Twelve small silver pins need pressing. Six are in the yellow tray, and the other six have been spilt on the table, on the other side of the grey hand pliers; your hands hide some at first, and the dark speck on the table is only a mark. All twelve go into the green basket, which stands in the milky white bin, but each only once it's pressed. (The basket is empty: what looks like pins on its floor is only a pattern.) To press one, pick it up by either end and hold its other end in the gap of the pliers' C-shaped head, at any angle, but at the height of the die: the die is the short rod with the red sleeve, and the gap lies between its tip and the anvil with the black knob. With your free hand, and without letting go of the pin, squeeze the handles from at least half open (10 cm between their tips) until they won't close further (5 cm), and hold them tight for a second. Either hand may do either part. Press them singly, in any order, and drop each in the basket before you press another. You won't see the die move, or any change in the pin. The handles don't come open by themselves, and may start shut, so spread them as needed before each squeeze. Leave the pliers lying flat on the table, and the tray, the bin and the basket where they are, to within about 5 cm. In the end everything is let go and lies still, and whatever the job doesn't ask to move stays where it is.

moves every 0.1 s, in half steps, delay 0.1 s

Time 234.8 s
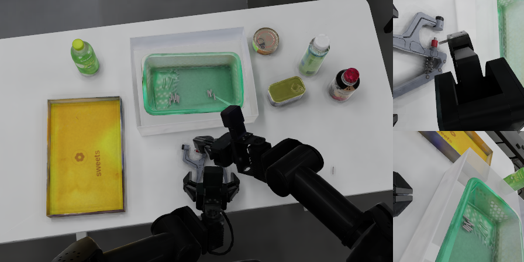C575 R500832333428560534565541564003e589759255 L510840316502564577600500498105e440766239

R483498508 L504500501
R485498506504498502500 L504500501
R485498508503498504500 L504502501
R489498507 L504502501
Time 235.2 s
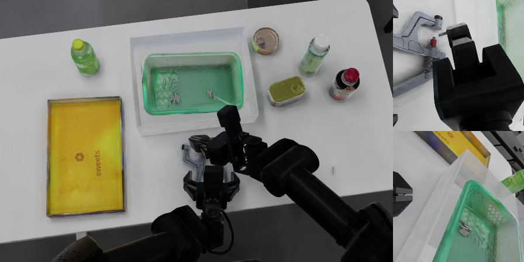C575 R497832334426558534563542565003e586760256 L511840316502564577600500497105e440766239

R496498503
R498496504
R499496504
R499496504
R499494504
R500496502
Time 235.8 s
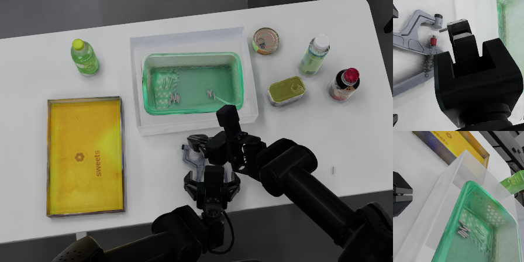C575 R496832335426558534563542565003e585760256 L511841316502564577600500497105e441766239

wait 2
R498506502 L500504498
R498514502 L500508498
R498518500 L501508496
R498518498 L501508494
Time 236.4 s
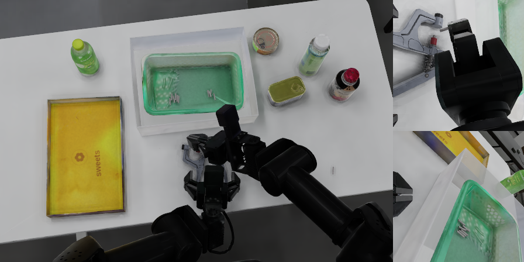C575 R496833335425557534563542566003e584760256 L511841316502564577600500497105e441766239

R498516500 L501510492
R498516500 L501512492
R498512500 L501510492
R498506500 L501506494
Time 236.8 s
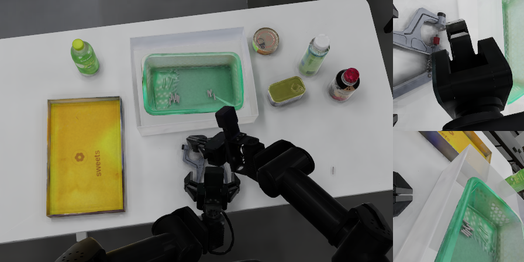C575 R496836335425557534563542565003e582761257 L511843316502564577600500497105e442767239

L501502496
hold
L501502496
hold
hold
